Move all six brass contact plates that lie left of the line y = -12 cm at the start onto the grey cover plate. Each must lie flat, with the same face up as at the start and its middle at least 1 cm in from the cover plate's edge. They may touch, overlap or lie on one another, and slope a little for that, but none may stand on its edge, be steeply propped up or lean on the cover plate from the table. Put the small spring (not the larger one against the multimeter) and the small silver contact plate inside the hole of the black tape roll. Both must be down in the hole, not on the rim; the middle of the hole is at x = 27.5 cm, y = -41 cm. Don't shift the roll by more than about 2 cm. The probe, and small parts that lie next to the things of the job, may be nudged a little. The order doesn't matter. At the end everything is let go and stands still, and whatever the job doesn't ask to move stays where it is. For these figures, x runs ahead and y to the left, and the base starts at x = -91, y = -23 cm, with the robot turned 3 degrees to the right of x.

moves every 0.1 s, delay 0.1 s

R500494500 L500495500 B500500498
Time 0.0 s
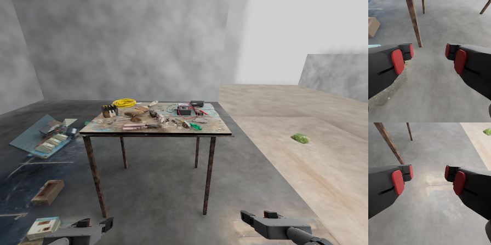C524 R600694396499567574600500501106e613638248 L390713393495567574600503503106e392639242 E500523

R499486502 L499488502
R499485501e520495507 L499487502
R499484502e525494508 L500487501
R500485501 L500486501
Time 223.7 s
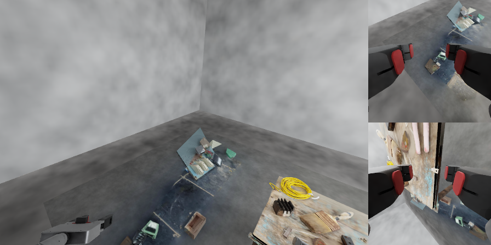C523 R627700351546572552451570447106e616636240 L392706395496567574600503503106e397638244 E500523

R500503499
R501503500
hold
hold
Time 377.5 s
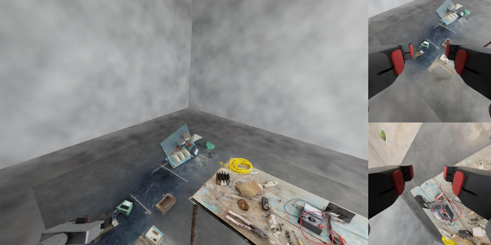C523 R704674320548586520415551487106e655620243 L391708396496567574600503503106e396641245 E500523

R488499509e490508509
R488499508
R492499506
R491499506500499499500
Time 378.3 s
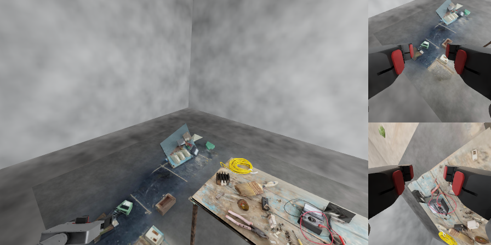C523 R695673327548585522415551486106e650622251 L391708396496567574600503503106e396641245 E500523

R489499508
R488500508e489506511
R491500507e489506510
R491500507500499499500
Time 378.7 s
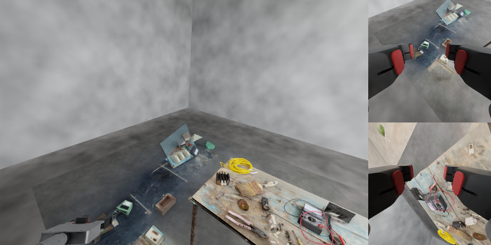C523 R689673331548585523415551486106e647624255 L391708396496567574600503503106e396641245 E500523

R490500507
R489500508
R489500508
R488500508501499500500
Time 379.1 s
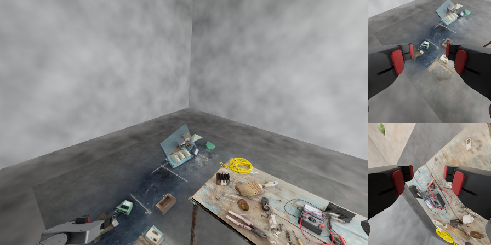C523 R686673334548584523416552485106e644625258 L391708396496567574600503503106e396641245 E500523

R488500508
R489500508
R492500507
R491500506500499500500e490504507
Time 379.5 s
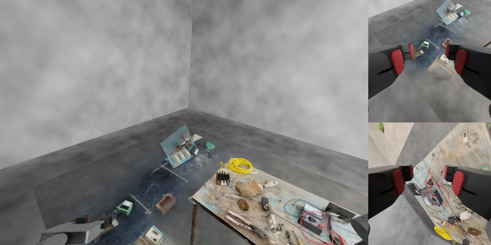C523 R681673337548584524416552485106e641626261 L391708396496567574600503503106e396641245 E500523

R489500507e488504508
R489501509
R489501508500499499500
R488500508
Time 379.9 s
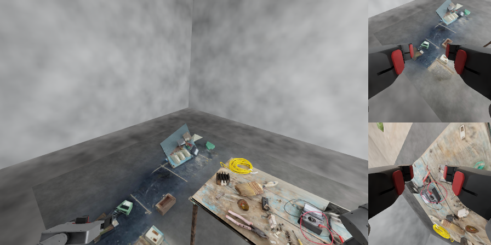C523 R677674340548584525417553484106e638626265 L391708396496567574600503503106e396641245 E500523

R489500508
R489500509
R491501506
R491501506501499500500
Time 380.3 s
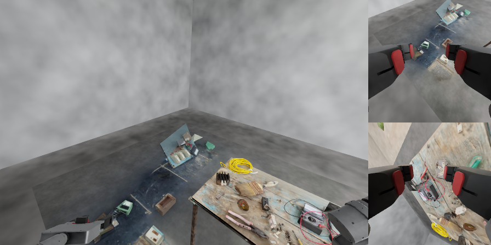C523 R671674344548584525417553483106e634627268 L391708396496567574600503503106e396641245 E500523

R490501508
R489500509
R488500508500499499500
R488501508e487503506
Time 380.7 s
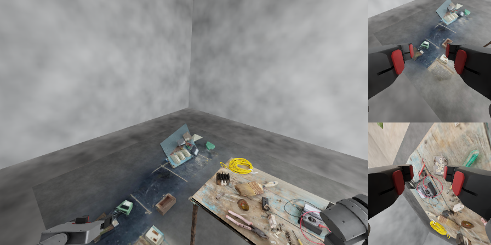C523 R667674347549583526418554482106e631627270 L391708396496567574600503503106e396641245 E500523

R489501508e487503506
R488501509
R491501507501499500500
R491501506
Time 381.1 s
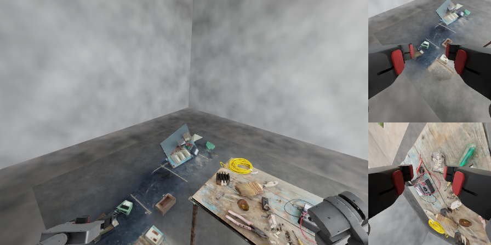C523 R662675350549583527418554482106e627627273 L391708396496567574600503503106e396641245 E500523

R490501507
R488501509
R489501509500499500500
R489501508
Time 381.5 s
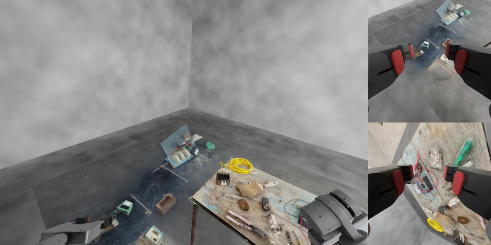C523 R658676353549583527418554481106e625627275 L391708396496567574600503503106e396641245 E500523

R489501508
R488502508500499499500
R491501507
R491501507
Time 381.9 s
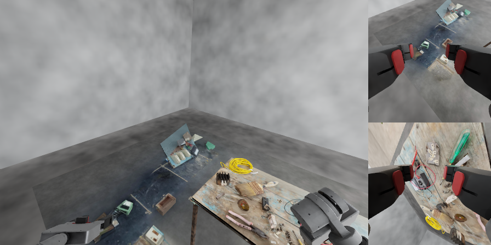C523 R653676356549583528419555480106e621627277 L391708396496567574600503503106e396641245 E500523

R490501508
R488502508501499500500e488502502
R488502508e488502501
R488502508
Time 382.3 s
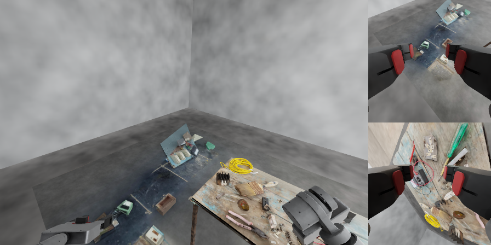C523 R649677360549582529419555480106e618627279 L391708396496567574600503503106e396641245 E500523

R489502508
R489501509500499499500
R491501507
R491501507
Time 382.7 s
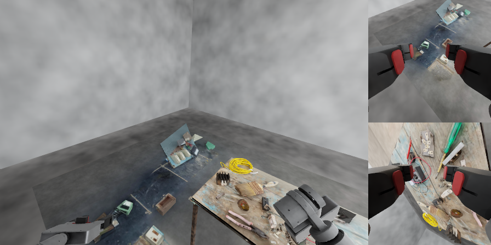C523 R645678363549582529419556479106e614627281 L391708396496567574600503503106e396641245 E500523

R489501508501499500500
R488502508
R489502508
R489502508
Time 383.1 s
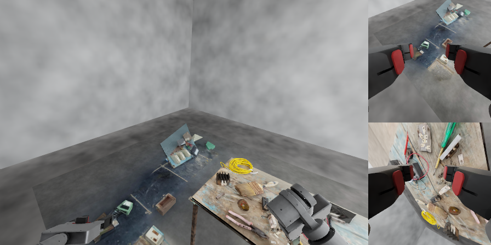C523 R640679366549582530420556479106e612626282 L391708396496567574600503503106e396641245 E500523

R488502509500499500500
R488502508
R491501507
R491501507501499499500
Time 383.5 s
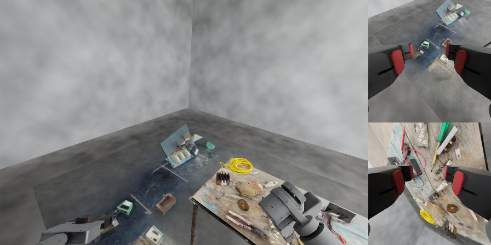C523 R635680369549582530420556478106e608625285 L391708396496567574600503503106e396641245 E500523

R490502507
R490502507
R491501507
R491501507
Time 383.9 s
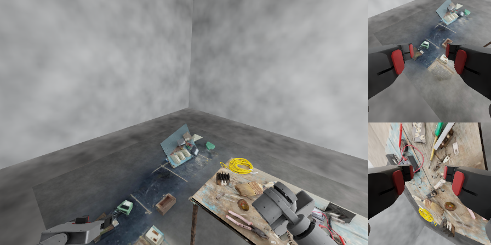C523 R631680372549581531421557478106e605624286 L391708396496567574600503503106e396641245 E500523

R492501505
R493501504500499500500
R494501504
R495501504
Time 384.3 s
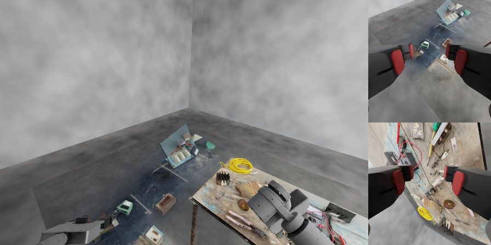C523 R629681374549581532421557478106e603624287 L391708396496567574600503503106e396641245 E500523

R495500504
R496500503
R496501503
R496501503
